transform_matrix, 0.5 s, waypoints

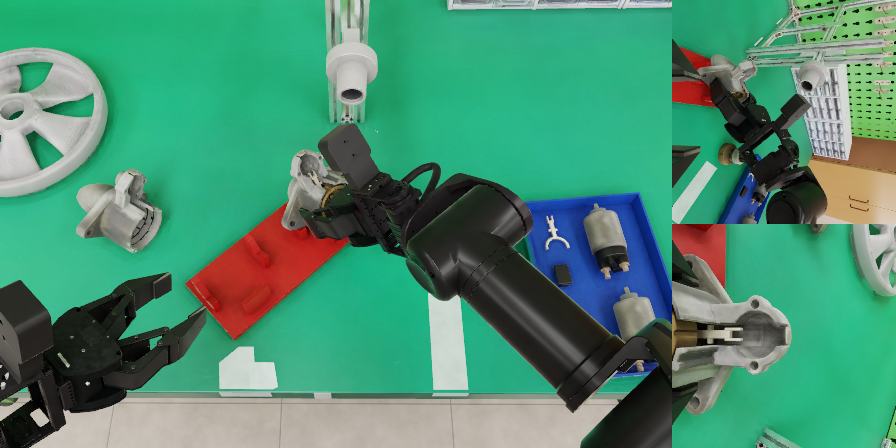R 618 46 66, 53 53 -66, 71 -71 0, 74. L 380 184 265, 69 -64 -34, -66 -75 6, 52. Camera 155 3 885, 46 3 -89, 2 -100 -2
right matrix: 0.471 0.707 0.527 0.618 0.469 -0.707 0.529 0.046 0.747 -0.002 -0.665 0.066; gripper: 0.074
left matrix: 0.289 -0.663 0.691 0.380 -0.185 -0.747 -0.639 0.184 0.939 0.057 -0.338 0.265; gripper: 0.052

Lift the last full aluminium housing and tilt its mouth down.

right matrix: 0.471 0.708 0.527 0.620 0.464 -0.706 0.535 0.049 0.751 -0.007 -0.661 0.075; gripper: 0.034
left matrix: 0.290 -0.662 0.691 0.380 -0.184 -0.747 -0.638 0.184 0.939 0.058 -0.339 0.265
